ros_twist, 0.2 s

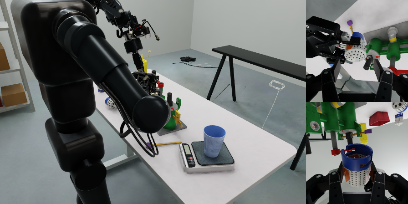R 309 -37 217, 56 78 -26, -79 60 12, 51. L 317 -15 262, 4 -50 -86, 52 75 -41, 67. Camera -171 -833 652, 48 73 -48, 84 -55 0

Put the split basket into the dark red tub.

right_twist: {linear: {x: -0.002, y: 0.001, z: 0.003}, angular: {x: 0.00, y: 0.00, z: 0.00}}
right_gripper: {position: 0.010}
left_twist: {linear: {x: -0.002, y: -0.059, z: -0.103}, angular: {x: 0.00, y: 0.00, z: 0.02}}
left_gripper: {position: 0.068}
